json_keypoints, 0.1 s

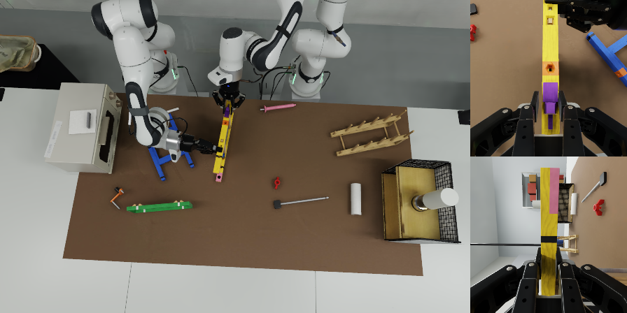R 498 -39 191, 19 98 1, 1 1 -100, 19. L 330 -11 215, 49 -6 -87, -13 -99 -1, 29. Camera 875 42 1449, -27 -1 -96, -4 100 0
{"right": {"points": [475.3, -156.9, 189.5, 498.0, -39.3, 210.4, 498.4, -38.9, 171.4]}, "left": {"points": [271.6, -4.3, 319.7, 327.2, -35.6, 215.2, 333.5, 13.2, 215.5]}}

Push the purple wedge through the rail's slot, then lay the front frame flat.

{"right": {"points": [478.8, -159.4, 189.7, 502.9, -41.8, 199.3, 502.9, -41.9, 178.9]}, "left": {"points": [275.2, -5.9, 322.1, 331.3, -38.0, 218.1, 337.7, 10.3, 218.0]}}
